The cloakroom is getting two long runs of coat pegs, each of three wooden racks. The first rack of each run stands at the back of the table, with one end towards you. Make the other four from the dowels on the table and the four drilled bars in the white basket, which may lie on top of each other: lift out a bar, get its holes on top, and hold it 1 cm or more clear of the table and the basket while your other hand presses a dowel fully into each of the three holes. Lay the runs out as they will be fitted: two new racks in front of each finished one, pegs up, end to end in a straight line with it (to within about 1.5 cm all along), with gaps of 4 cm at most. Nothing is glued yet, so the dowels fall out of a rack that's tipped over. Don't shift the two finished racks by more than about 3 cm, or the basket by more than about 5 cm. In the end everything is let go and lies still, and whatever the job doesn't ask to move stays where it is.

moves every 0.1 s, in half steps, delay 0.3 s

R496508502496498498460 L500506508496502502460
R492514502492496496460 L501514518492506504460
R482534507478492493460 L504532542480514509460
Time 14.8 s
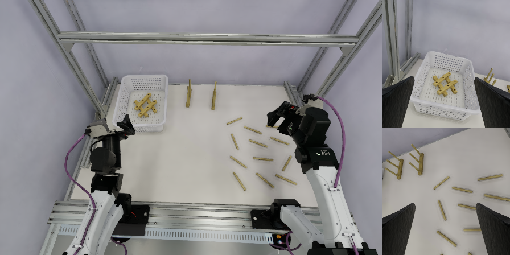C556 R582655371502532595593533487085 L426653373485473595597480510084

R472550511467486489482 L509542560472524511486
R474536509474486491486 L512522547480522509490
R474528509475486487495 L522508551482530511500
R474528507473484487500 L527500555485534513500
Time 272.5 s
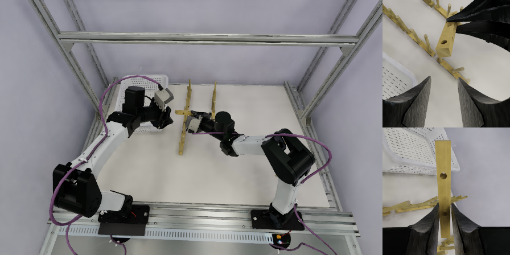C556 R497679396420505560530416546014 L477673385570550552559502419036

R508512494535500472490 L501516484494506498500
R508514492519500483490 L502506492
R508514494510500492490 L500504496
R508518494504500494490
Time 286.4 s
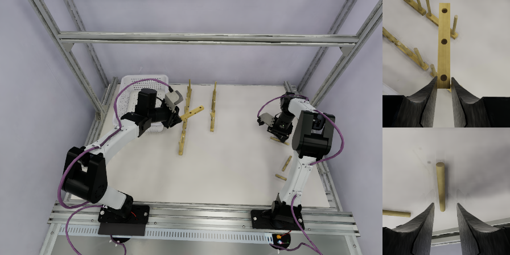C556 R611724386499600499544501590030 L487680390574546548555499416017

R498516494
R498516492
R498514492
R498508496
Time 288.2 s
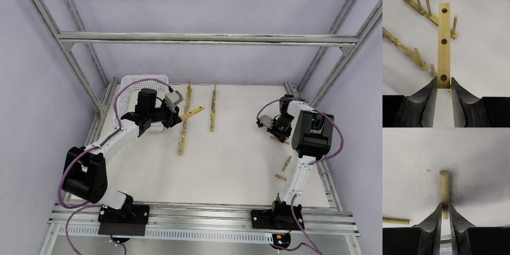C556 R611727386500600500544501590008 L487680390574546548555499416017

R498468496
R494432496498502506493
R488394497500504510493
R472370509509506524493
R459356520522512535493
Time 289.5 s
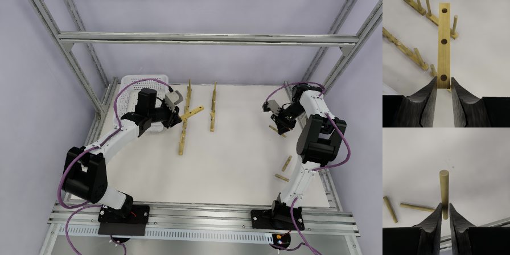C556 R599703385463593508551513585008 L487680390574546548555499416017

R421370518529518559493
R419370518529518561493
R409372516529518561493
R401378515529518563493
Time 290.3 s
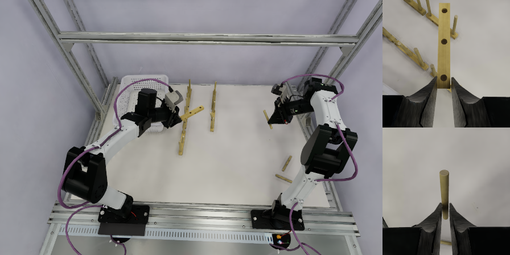C556 R579680385428561531557528577008 L487680390574546548555499416017

R397416527528508541493
R397412531530508539493
R421418532527506531493
R421416532527506531493
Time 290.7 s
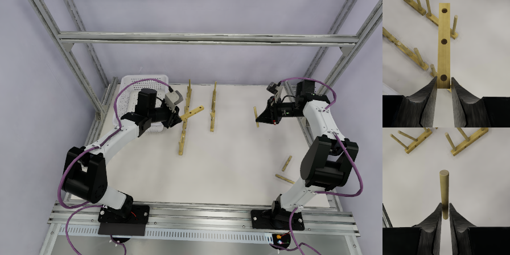C556 R566676384421548538556534575008 L487680390574546548555499416017

R419414532529508531493
R407416526530508535493
R423418524527506527493
R427410531529510527493
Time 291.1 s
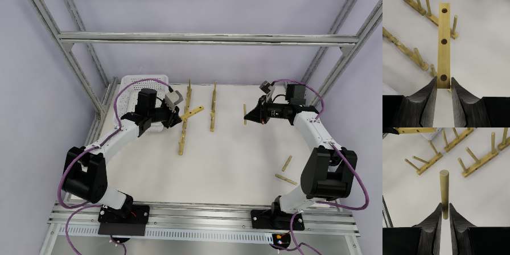C556 R552673386417534544555539574008 L487680390574546548555499416017

R427406533531514529493
R415412528531514531493
R429416521529512527493
R434410535531514529493
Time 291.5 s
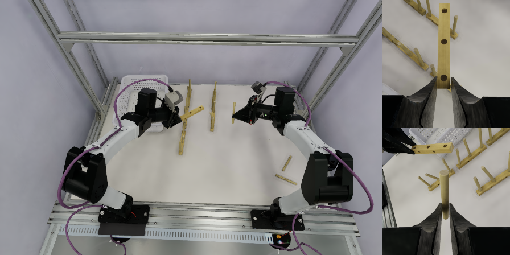C556 R540670386414522546551543574008 L487680390574546548555499416017

R434412547534518532493
R430422549532516533493
R429442561530514533493
R437448575528516533493
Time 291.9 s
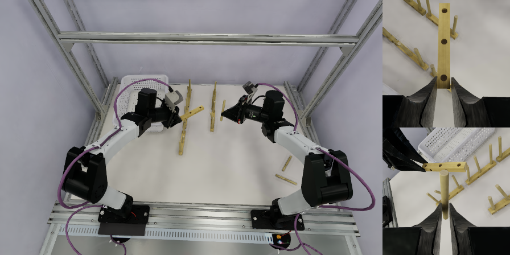C556 R528665388414510550549544575008 L487680390574546548555499416017

R459444568527516527493
R463436566529514525493
R467420562533512523493
R467414562537512522493
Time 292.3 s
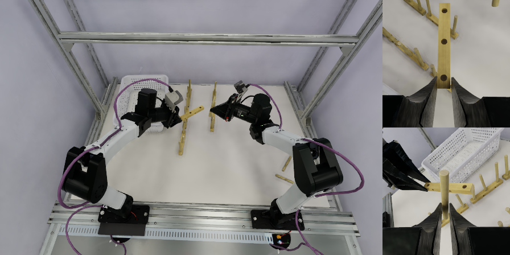C556 R519668393415502552547547575008 L487680390574546548555499416017

R472432549529512515493
R480446537522512509493
R485446531520510505493
R489446529520510505493
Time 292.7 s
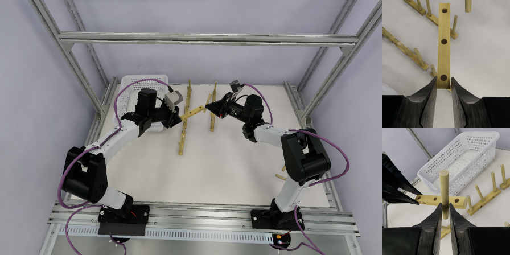C556 R514670399417496556548547574008 L487680390574546548555499416017

R489452529518510503493
R489460527516508499493
R489466525514508497493
R489468525514508497493
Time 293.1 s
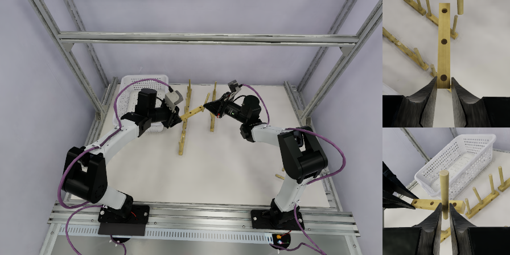C556 R513670401419496558550547573008 L487680390574546548555499416017

R489464525516508499493
R489456525518506501493
R489452523518504501493
R489450523520504503493
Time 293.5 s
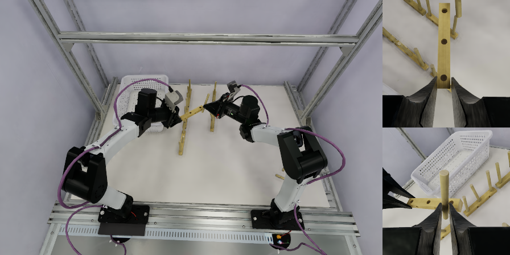C556 R513673402420499560552548571008 L487680390574546548555499416017

R489448523520504503493
R489446523520504503493
R491448518520504503493
R495460512514502503493
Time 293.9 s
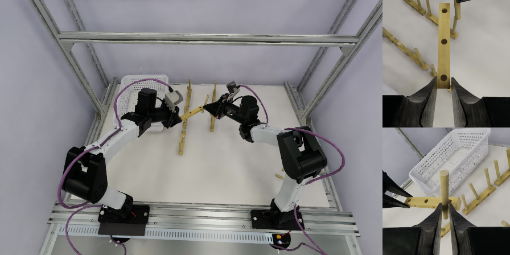C556 R513674402420500561553548570008 L487680390574546548555499416017

R500480506510502502493
R500490502
R500496500
hold
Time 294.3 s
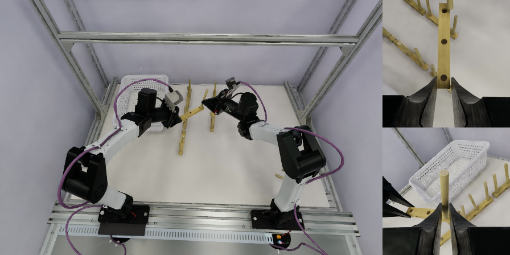C556 R512668405421495561554542573008 L487680390574546548555499416017

hold
hold
hold
hold
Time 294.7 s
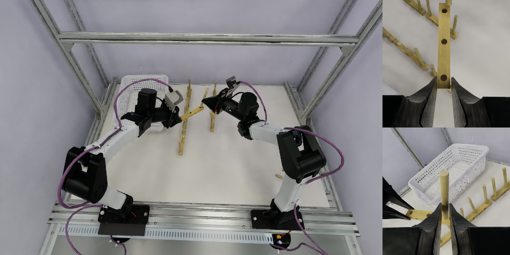C556 R512667405422494562554541573008 L487680390574546548555499416017

R496508500498502498493
R494514502496504496493
R494516502496506496493
R494522504494508494493
R498526506492510492493
R500530506492508492493
R502532506490508490493
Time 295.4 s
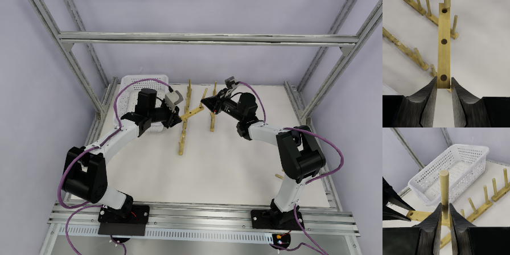C556 R510667405422494563555540573008 L487680390574546548555499416017

R504528504492506492493
R504524502492504494493
R502518500494502496493
R502518500494500496493
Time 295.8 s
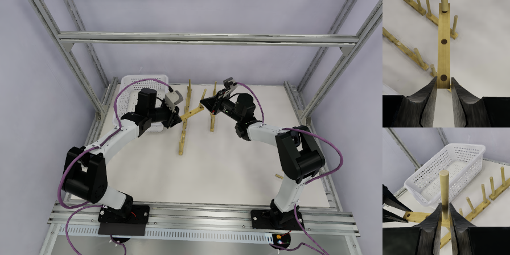C556 R510669405424496565559540570008 L487680390574546548555499416017

R502516500494500496493
R502518500494500496493
R502514500494500498493
R502510500
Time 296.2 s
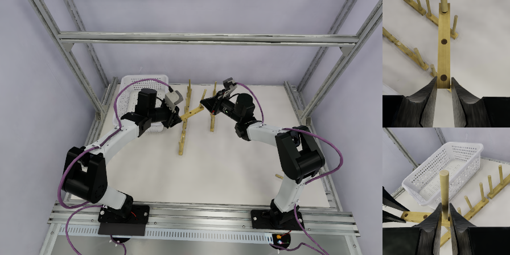C556 R510669406425497566560540570008 L487680390574546548555499416017

R502508500
R502508500
R502506500
R500506500
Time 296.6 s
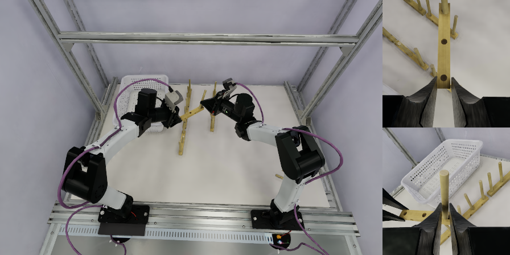C556 R510671405425499566560541569008 L487680390574547548555499416017

R500506500
R500506500
R500506500
R500506500
R500504500
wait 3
R502502500504500496493
R504502502508502492493
R504502504512502489493
R506502504515502487493
R506502506515502485493
R506502506517502485493
R502502500523496481493
R498498496531492477493
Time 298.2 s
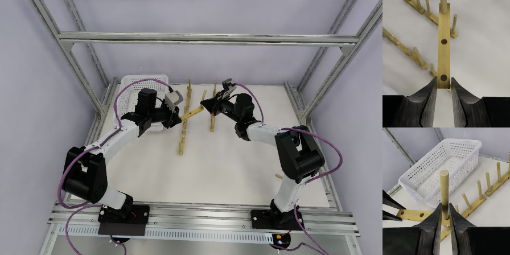C556 R510671406425499566561537570008 L487680390574547548555498416017

R496500492535488472493
R492500490539486470493
R491500488541484470493
R489500486541484470493
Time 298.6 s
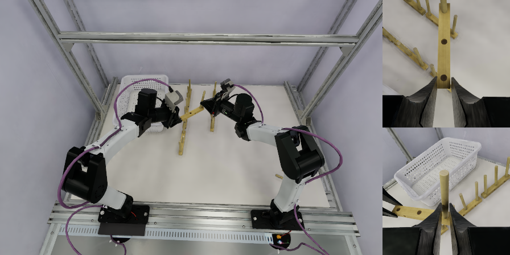C556 R510671405423499563561526575008 L487680390574547548555499416017

R491500488531488477493
R494500492521492485493
R496500494514494489493
R496500496510496494493
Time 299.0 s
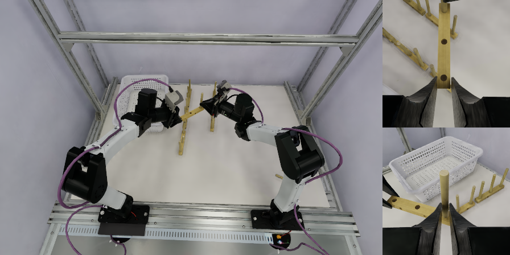C556 R509671404418499557557506582008 L487680390575547548555499416017

R496500496508498496493
R498500498506498496493
hold
hold
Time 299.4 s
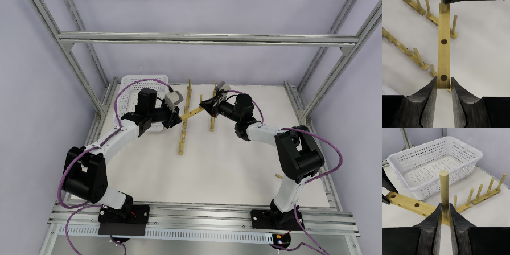C556 R509671404417499556556502583008 L487680390574547548555499416017

hold
hold
hold
R500500498498500500519
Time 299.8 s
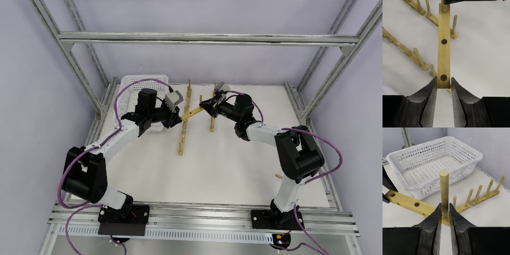C556 R508671403417499556556499583008 L487680390574547548555499416017

R500500498498500500519
R500500498498500500517
R500492500 L500504498
R498488500 L500506496
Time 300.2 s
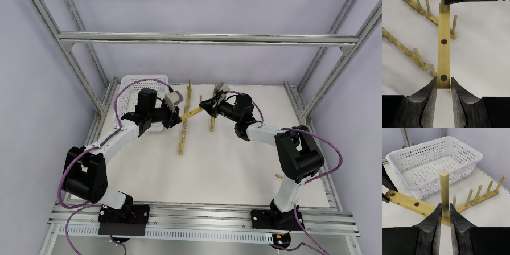C556 R508672403417500555555499583025 L487680390575546548555499416017

R498488500 L500506496
R498488500 L498506498
R498488500 L498506498
R498488500 L498506498
R506488496 L500506496
R516490489 L498506498
R539488474 L498506498
R562486459 L498506498
R580486444500500496500 L500504496
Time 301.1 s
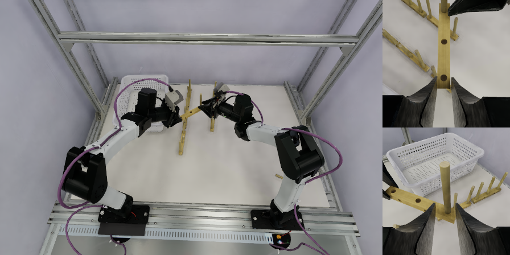C556 R508673403417501555555500583026 L488680390575545548555500416017

R590480444500500492500 L500504498
R587490442495498486500
R560506453493496488500
R558534451485494479500
